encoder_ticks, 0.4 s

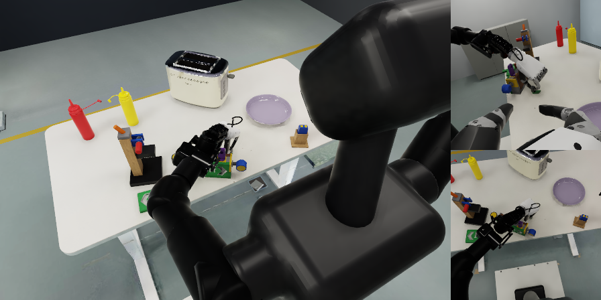R joints 84 -71 -27 63 -19 33 27, 438 -361 223, 17 97 -18, 95 -21 -23, 29, tips -21 116 185, -22 167 203, -34 117 152, -55 123 145, -76 129 139. L joints -68 -2 -14 -48 123 -17 -10, 487 -67 27, -12 -8 -99, 58 -81 -1, 15, tips 21 137 171, 23 188 182, 30 145 130, 52 150 125, 74 154 119. Camera -105 274 811, 58 -31 -75, -47 -88 0
3006,1245,1746,2765,1832,2419,2351,29,-21,116,185,-22,167,203,-34,117,152,-55,123,145,-76,129,139,1274,2028,1888,1503,3443,1850,1934,15,21,137,171,23,188,182,30,145,130,52,150,125,74,154,119

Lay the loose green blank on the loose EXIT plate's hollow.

3006,1245,1746,2765,1832,2419,2351,36,-21,117,185,-22,167,203,-34,117,152,-55,123,145,-76,129,139,1262,2039,1881,1482,3437,1833,1938,0,21,137,171,23,188,182,30,145,130,52,150,125,74,154,119
